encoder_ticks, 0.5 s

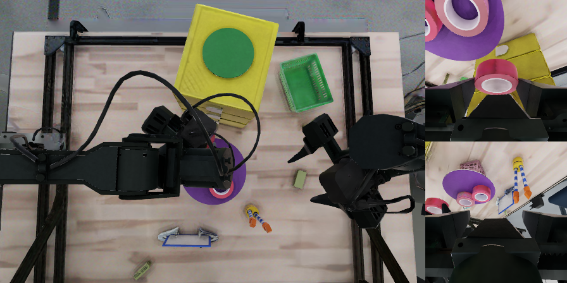R joints -4 68 74 -64 -19 -28, -34 -177 265, -29 53 -80, -87 -49 -1, 78. L joints -1 112 102 -63 -22 -48, 52 21 185, 37 -31 -88, 63 77 0, 58. Camera 1 3 699, 8 -2 -100, 0 -100 2
2006,2827,2894,1316,1837,1729,78,2035,3320,3214,1333,1794,1504,58

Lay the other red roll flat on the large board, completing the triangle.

2006,2827,2894,1316,1837,1729,79,1963,3486,3449,1228,1754,1390,46
